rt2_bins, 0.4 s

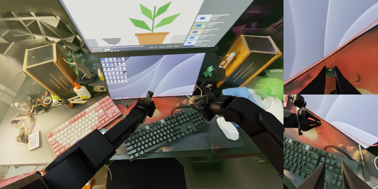R 461 -205 162, 50 43 -75, 65 -76 0, 28. L 553 -30 14, 72 -46 -53, -54 -84 -1, 16. Base. Camera 218 24 655, 51 0 -86, -1 -100 -1

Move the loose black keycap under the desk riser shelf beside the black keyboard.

0 128 128 128 128 128 128 179 117 129 143 131 151 136 222 128 128 128
